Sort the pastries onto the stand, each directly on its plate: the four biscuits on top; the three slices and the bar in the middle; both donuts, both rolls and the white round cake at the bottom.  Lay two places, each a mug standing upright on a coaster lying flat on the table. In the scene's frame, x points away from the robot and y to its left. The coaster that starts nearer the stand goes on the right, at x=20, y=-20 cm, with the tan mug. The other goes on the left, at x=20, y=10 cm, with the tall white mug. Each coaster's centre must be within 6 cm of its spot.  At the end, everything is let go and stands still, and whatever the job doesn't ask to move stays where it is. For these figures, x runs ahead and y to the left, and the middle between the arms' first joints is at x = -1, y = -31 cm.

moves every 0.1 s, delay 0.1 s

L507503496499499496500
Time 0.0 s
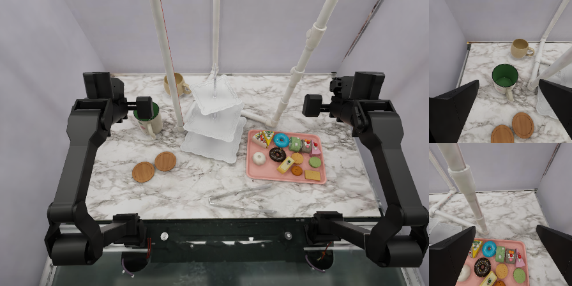C561 R592644366500562578600502499086 L438646366498566575600500502086

L515505493498498492500
L528510486496496484500
L538513480495494478500
L549518474491493473500
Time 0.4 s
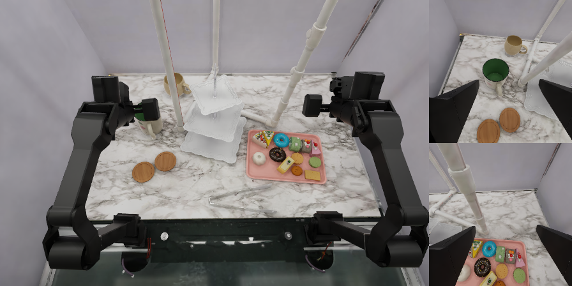C561 R592644366500562578600502499086 L448650361507569572598481508086

L555519471489493471500
L557520470486492472494
L557520470484492473494
L557520470482492476495
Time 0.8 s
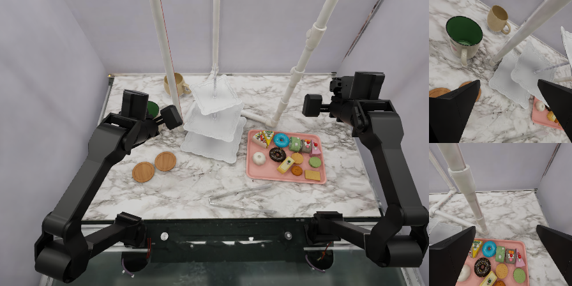C561 R592644366500562578600502499086 L470657349526575561583450526077

L556519470481492478500
L557519470480491480500
L557520470478490482500
L558519470477488484495
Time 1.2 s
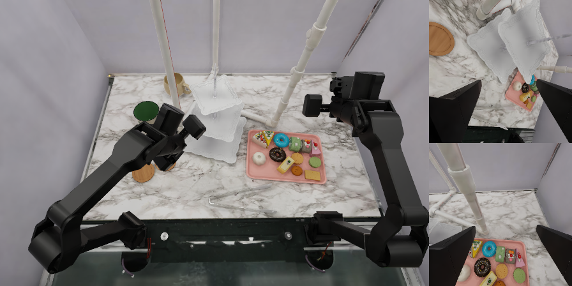C561 R592644366500562578600502499086 L493665337540580544562441551079

L557519471476486486495
L559520477477484487500
L559523484476481489500
L560526494477477490500
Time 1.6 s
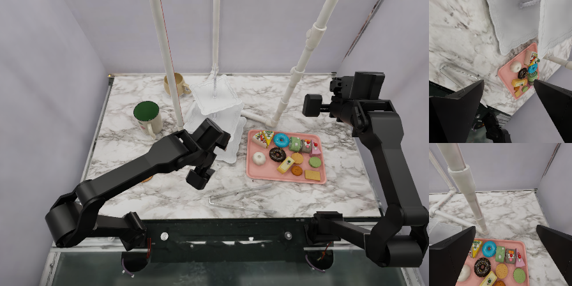C561 R592644366500562578600502499086 L516674327546585527538454580071

L559528501478475491500
L558529511480474492500
L555530517481473492500
L550530521483474493500
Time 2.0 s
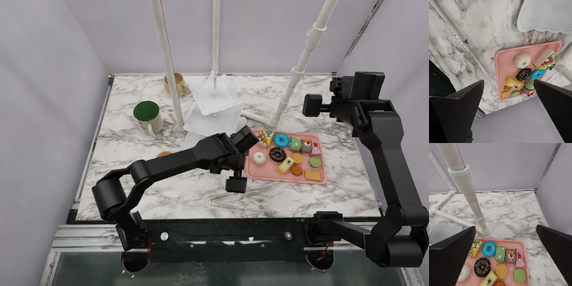C561 R592644366500562578600502499086 L538687330545587520501477597071

L547528523484475493500
L538523521487479495500
L531518517490484496500
L521511512493489497500
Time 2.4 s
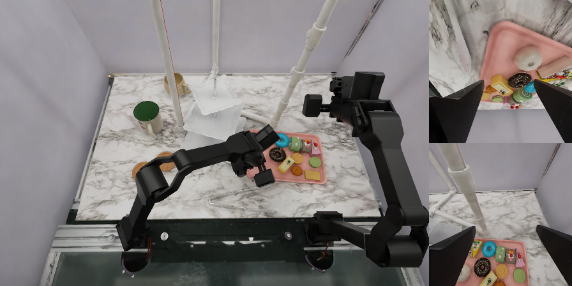C561 R592644366500562578600502499086 L553698338545587518470496595071

L514508507495492498500
L506503503498496499500
L503501501
hold
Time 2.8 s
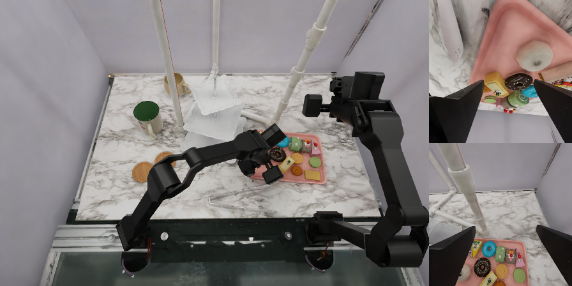C561 R592644366500562578600502499086 L557701340545587518463500593071

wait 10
L494503508
L489506516
L485511523501500499500
L485514524
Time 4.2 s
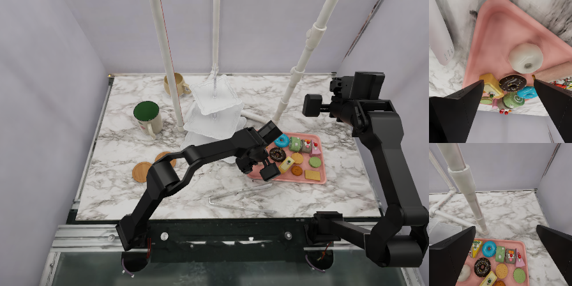C561 R592644366500562578600502499086 L553702346546587519462500593071

L490519515
L495523507
L499520501
L500514500
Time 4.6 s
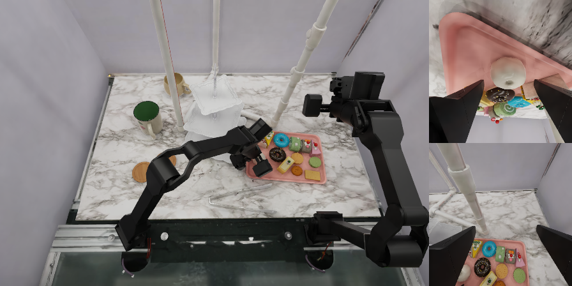C561 R592644366500562578600502499086 L551710350546587519463500593071

L500506500500500500495
L501502499500500500495
L500501500500500500495
L500501500500501500492
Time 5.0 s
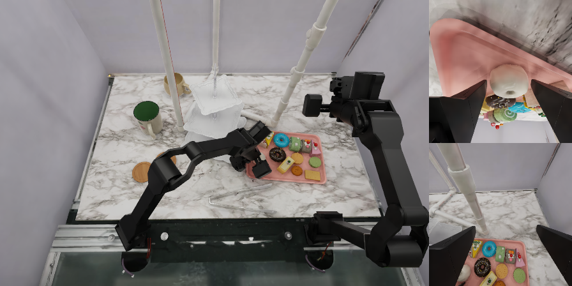C561 R592644366500562578600502499086 L551712350547586519463500593065

L500501500500500500492
L499501500500500500492
L500501499500500500492
L500500500500500500492
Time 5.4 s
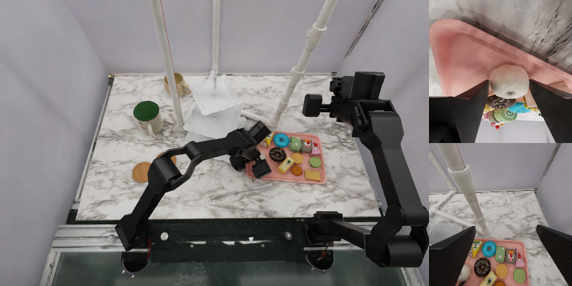C561 R592644366500562578600502499086 L551712350547586519463500593046

L500499500500500500492
L500499500500500500492
L500501500500500500492
L501499500500500500492
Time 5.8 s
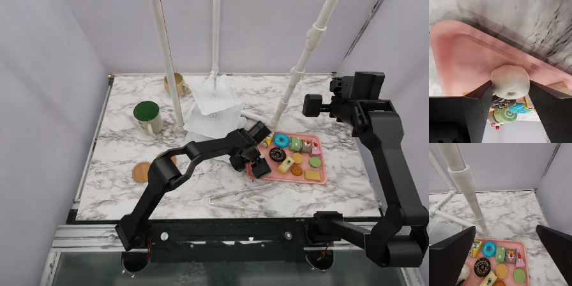C561 R592644366500563578600502499086 L551712350547586519463500593044

L500500500500500500495
L500500500500500500495
L500500500500500500506
L500499500
